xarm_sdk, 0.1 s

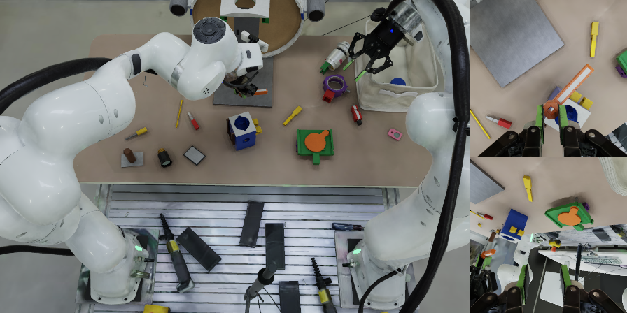R 467 -298 218, -46 60 -66, -61 -75 -26, 39. L 410 24 198, 21 -20 -96, -59 -81 3, 20. Camera -245 18 1165, 42 2 -91, 2 -100 -1
right.set_servo_cartesian([467.0, -297.9, 217.6, -158.4, 45.0, -23.5])
right.set_gripper_position(384)
left.set_servo_cartesian([409.5, 24.0, 198.5, 177.9, -16.6, -35.3])
left.set_gripper_position(190)

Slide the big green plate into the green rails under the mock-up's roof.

right.set_servo_cartesian([452.2, -289.8, 208.1, -161.0, 40.0, -21.3])
right.set_gripper_position(387)
left.set_servo_cartesian([403.0, 51.8, 206.5, 178.0, -16.6, -29.5])
left.set_gripper_position(1)
